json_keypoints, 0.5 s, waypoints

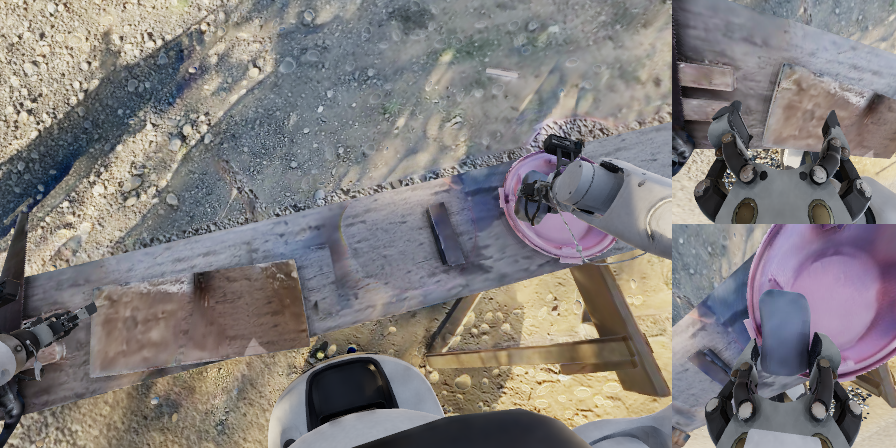R 417 -535 91, 28 -18 -94, -52 -85 0, 69. L 385 530 118, 41 -10 -91, 18 -96 19, 102. Camera 228 -2 904, 28 -7 -96, -24 -97 0
{"right": {"points": [383.2, -513.3, 203.8, 440.7, -496.5, 90.6, 394.0, -572.8, 90.9]}, "left": {"points": [336.4, 542.2, 227.0, 396.6, 471.4, 129.8, 374.4, 588.6, 106.6]}}

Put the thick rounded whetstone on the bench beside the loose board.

{"right": {"points": [365.1, -317.6, 199.4, 411.0, -306.8, 86.4, 395.9, -352.7, 86.3]}, "left": {"points": [336.4, 542.2, 227.0, 396.5, 471.0, 129.8, 374.3, 589.2, 106.6]}}
